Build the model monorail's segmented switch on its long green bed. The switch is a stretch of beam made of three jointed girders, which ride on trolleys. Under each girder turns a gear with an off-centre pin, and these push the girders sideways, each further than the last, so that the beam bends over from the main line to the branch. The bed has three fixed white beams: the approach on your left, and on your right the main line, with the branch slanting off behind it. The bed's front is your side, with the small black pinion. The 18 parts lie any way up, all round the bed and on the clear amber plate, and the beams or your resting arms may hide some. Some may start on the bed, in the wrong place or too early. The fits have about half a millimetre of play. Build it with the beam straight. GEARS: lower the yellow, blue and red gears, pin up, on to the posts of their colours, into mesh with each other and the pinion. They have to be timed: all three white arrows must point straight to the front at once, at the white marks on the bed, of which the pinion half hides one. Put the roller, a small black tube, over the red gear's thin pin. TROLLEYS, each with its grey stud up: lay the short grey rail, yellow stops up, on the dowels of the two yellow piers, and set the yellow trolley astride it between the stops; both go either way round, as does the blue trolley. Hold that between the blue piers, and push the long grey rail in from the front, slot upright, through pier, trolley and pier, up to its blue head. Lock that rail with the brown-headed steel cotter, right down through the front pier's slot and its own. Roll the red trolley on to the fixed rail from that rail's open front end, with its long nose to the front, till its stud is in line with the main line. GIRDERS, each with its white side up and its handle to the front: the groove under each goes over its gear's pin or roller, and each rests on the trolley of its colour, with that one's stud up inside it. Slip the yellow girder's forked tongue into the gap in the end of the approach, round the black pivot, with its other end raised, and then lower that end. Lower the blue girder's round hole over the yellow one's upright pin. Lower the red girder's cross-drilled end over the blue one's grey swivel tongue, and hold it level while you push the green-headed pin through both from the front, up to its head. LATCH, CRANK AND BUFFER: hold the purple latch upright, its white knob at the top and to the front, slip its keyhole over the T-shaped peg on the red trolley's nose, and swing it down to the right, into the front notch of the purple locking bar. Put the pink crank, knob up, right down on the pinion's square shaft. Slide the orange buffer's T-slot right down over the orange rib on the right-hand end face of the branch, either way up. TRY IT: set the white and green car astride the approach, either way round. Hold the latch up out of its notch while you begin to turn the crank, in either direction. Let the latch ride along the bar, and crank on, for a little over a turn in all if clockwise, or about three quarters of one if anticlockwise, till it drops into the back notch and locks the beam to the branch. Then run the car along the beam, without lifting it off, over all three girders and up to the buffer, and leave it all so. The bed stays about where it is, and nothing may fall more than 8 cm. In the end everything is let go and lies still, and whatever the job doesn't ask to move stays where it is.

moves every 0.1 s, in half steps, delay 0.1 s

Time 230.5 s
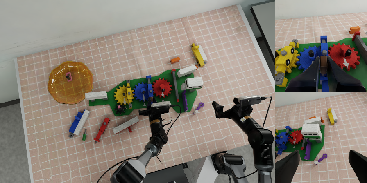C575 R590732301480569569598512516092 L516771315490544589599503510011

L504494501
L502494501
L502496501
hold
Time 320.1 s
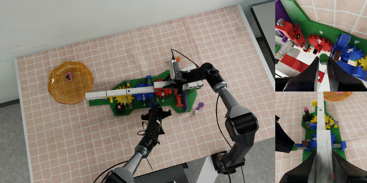C575 R532758327426567496493498600026 L524768307520565573408538491014

R504530493495498495490
R505530491495498495490
R505530491495498495490
R505530491495498495490
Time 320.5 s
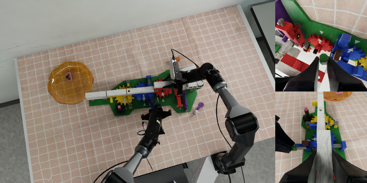C575 R532758327426567496493498600026 L524768307520565573408538491014

R505528491495496495490
R504528493495496495490
R505528491495496495490
R508516494496498493490
R509502496496498493490
R507510496494498492490
R508518494495498495490
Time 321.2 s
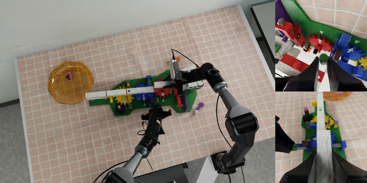C575 R532758327426567496494499600026 L524768307520565573408538491014

R504524493497496495490
R504528493497496495490
R506532493497498495490
R506534493495498497490
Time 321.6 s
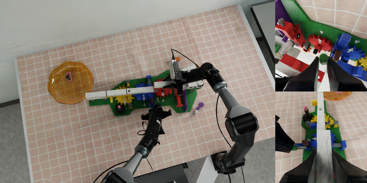C575 R532758327426568496493499600026 L524768307520565573408538491014

R506534493495498495490
R506534491495496495490
R506534491495496495490
R506534491493496494490
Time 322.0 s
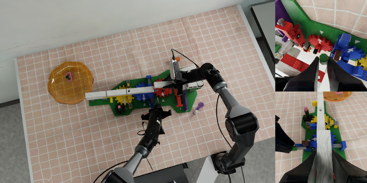C575 R532758327426567496493498600026 L524768307520565573408538491014

R506534491494498492490
R506534493494498492490
R506534493494498492490
R506534491493498494490
R506534491493498494490
R506522491494498492490
R506510491494498492490
R506512491494498492490
R506514493496496493490
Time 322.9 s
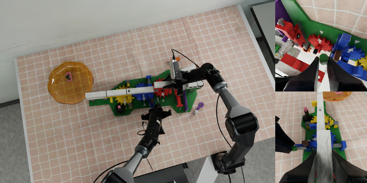C575 R532758327426567496495500600026 L524768307520565573408538491014

R506518493498496493490
R506520493497496495490
R506524493497496495490
R506526493497496495490
